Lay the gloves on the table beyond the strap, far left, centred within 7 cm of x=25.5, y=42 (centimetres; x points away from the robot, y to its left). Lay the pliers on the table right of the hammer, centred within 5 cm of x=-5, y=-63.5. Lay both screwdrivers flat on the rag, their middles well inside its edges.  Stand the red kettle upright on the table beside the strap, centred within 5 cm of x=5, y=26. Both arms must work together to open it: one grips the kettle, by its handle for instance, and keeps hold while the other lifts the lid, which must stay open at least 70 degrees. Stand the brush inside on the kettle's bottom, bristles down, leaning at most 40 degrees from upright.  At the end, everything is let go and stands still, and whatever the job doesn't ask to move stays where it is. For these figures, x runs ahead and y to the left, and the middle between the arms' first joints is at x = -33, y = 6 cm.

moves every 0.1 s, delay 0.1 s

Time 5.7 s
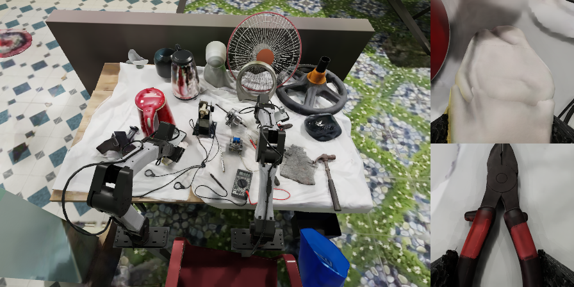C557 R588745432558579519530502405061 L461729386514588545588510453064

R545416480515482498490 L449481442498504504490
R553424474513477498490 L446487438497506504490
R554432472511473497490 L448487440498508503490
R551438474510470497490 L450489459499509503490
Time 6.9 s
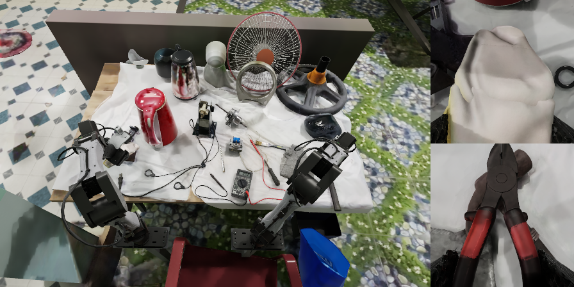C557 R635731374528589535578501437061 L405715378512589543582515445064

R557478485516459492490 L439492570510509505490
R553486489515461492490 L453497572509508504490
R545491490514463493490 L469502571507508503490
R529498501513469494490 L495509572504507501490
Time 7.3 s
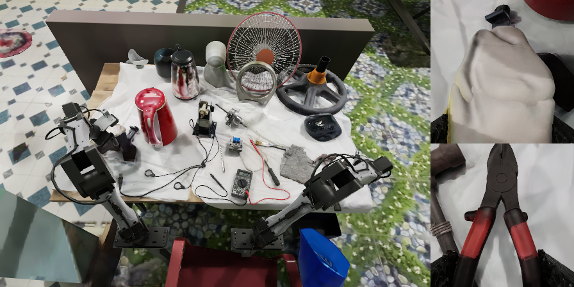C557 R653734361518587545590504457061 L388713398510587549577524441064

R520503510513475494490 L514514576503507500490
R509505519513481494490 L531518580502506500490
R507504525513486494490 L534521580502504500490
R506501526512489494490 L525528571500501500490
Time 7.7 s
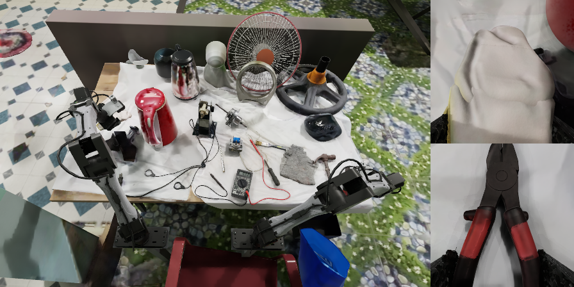C557 R661744354508586549597505475061 L391715424513584553569531435064

R505501525511491495490 L516533562499498500490
R504497523510493496490 L507544544497496500490
R502497522509494497490 L503552531496495499490
R500497520509494498490 L501555521496496499490
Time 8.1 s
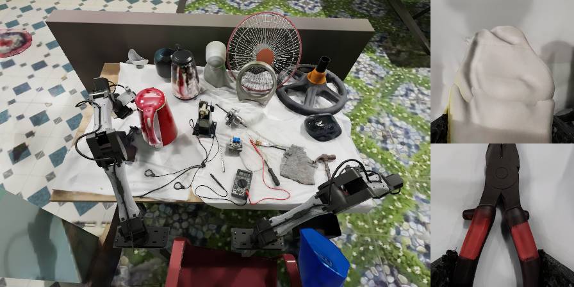C557 R663745356509585552598502479061 L399722443514583555567533433064

R500497519508495499490 L499552520497496499490
R499497519508495499490 L498541519500497500490
R499497519508495499490 L498531520502497501490
R498497517508495499490 L499518518503497501490
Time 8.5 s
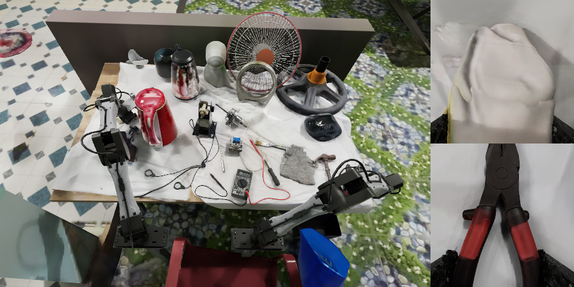C557 R663745356510584553598502480061 L399737445515586549568527432064

R498497517507495499490 L498512517504497502490
R498497516507495499490 L499509516504498501490
R499497516507495499490 L499509515504498501490
R498497516507495499490 L498509514504498501490
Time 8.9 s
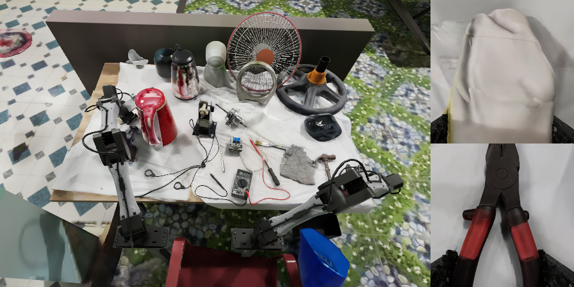C557 R663745357510584553598502480061 L399738446514586549568527432064

R498497516507495499490 L499510513504498501490
R498497516507495499490 L499509511503498501490
R498497516507495499490 L500507508
R498497516507495499490 L500505504
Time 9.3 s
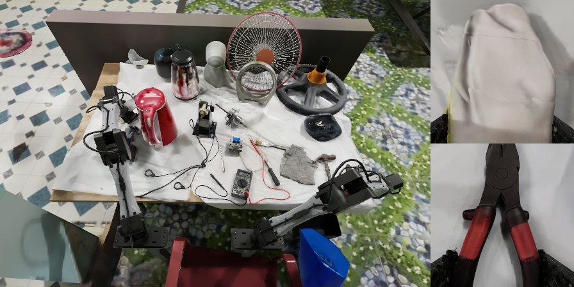C557 R663745357510584553598502480061 L399739449513585552569530434064

R498497516507495499490 L499501502
R499497516507495499490 L498497501
R498497516507495499490 L498496501
R498497516507495499490 L499497500
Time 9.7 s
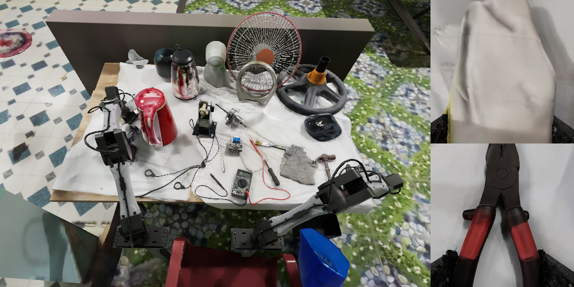C557 R663745357510584553598502480061 L399741450513584552569530434064

R498497516507495499490 L499498499
R498497516507495499490
R498497516507495499490
R498497516507495499490
R498497516507495499516 L500499499500500500516
R498497516507495499516 L499499499500500500516
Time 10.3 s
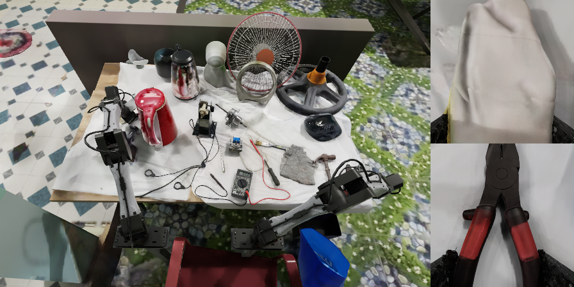C557 R663745357510584553598502480061 L399741450512584552569530434064

R498497516507495499514 L500499499500500500514
R498497508503498500500
R499497500
R500497497
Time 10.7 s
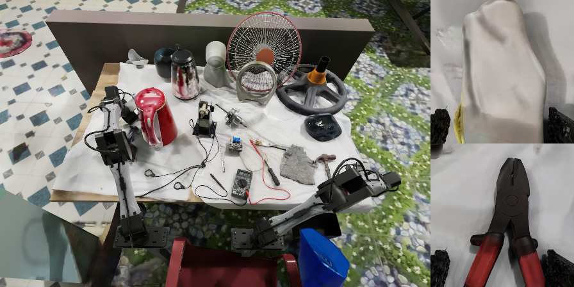C557 R663745362508580559599501485075 L399741450512584552569530435078

R500488489 L500486499502500500500
R499480483 L499472500504500501500
R498466473 L500449501508500502500
R496452466 L500425503513500503500
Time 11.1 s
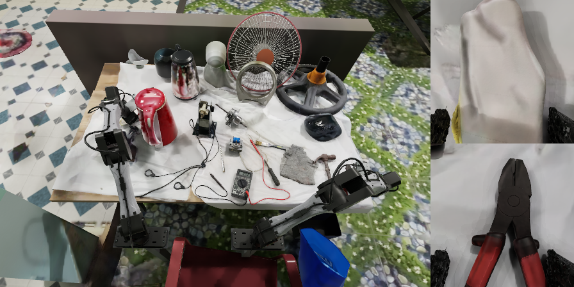C557 R662745361507580559599501486075 L399741450512584552569530435078

R495438458 L499408501516500504500
R494426457 L498403500518499504500
R485426467500498495500 L496417484515497500500
R475432475499495494500 L495434469512494497500
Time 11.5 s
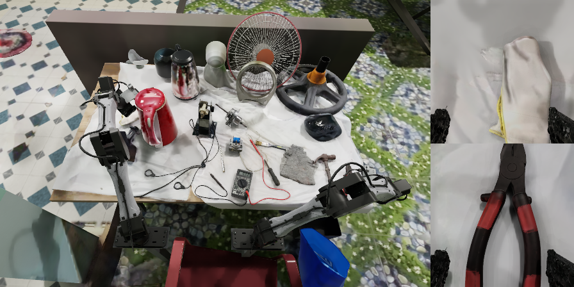C557 R660737351505582558599505484075 L399718450509577563568541439078

R456450487496492495494 L490452447509490492500
R441467493493490497494 L484457436510487489500
R429482499491489498491 L481457431511485488500
R427487503489488496494 L482454432513485488500
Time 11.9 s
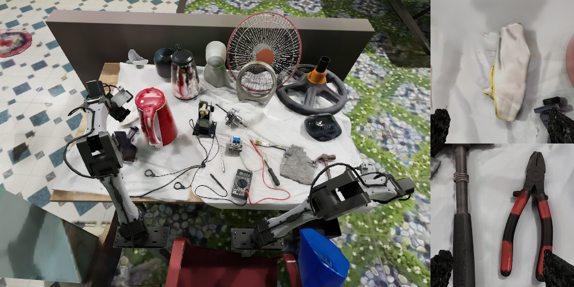C557 R652726347504582557599502490070 L397709434508576565575538446078

R430488503488488494492 L487456434513485487500
R435487502489489491495 L492460433512486486500
R439488501489490490492 L508467440511487486500
R440490500489491490494 L523472446510487485500
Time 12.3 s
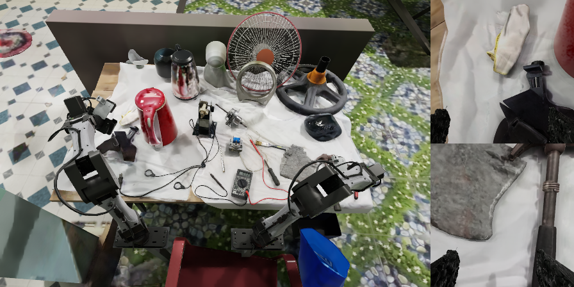C557 R623727354492588547600504509059 L389698407502570572589532467078

R443491501489491490492 L549478459509487485500
R444493501490493490495 L564480469508487485500
R444494501490494490492 L576483477508486485496
R444494501490495491494 L576485479507483485500
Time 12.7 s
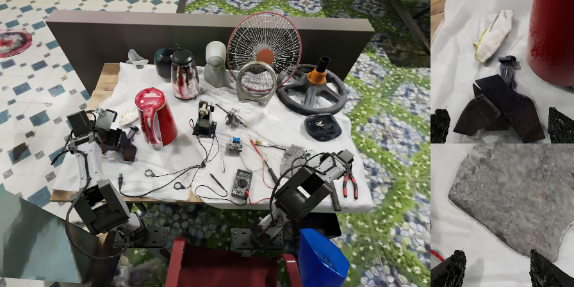C557 R602727358488592537597502525051 L400693392501566575596522480078

R447494501491496491493 L569489478506479485495
R450495500491497491495 L562490477505477486500
R459495497492500492494 L549493480505477487500
R468495496493502492500 L536495481503477489500
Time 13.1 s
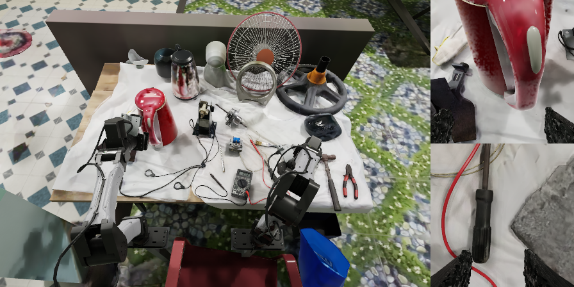C557 R580729363487595527592501540042 L430689384504561579599510488073

R486494491495505493500 L512500487501479492500
R499493488497507494500 L496503491500483496500
R507492486498508495500 L487505493499487498500
R508492486499507495500 L488505494499492500500
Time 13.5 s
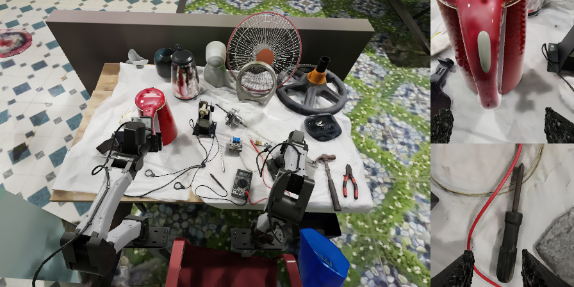C557 R570729366488597522589501545039 L441687380498558581600500502073

R507492487499506495500 L492504494499495501500
R507491487499506495500 L494504494499496501500
R507491490500505496500 L495503495499497501500
R505494493500503498500 L497502497
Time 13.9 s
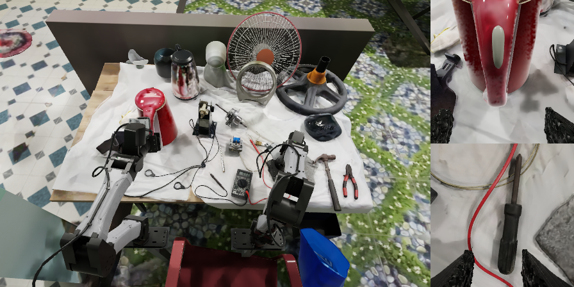C557 R570729364491597521591499542039 L440688380495559581600500507073

R503499496 L499501498
R501501498
hold
hold
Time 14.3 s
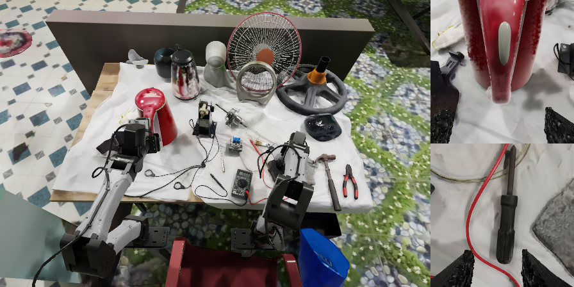C557 R572727362494598521592498539039 L439688379492559580600501509073

hold
R502507502498501500500 L500504506
R503514504496503500500 L499508512
R504526506495504501500 L498514521500502500500
R505535509495504501500 L499517530
R504539511497503500500 L499517536503503499500
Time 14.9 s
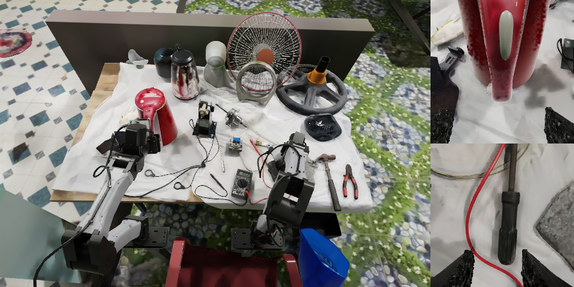C557 R572731362493598516593501537039 L438692380491562578599502510073

R503538514 L501514539505504499500
R502533515502501498500 L502510538506504499500
R503530516503501498500 L503507536507504499500
R502523516504500498500 L503503530507504499500
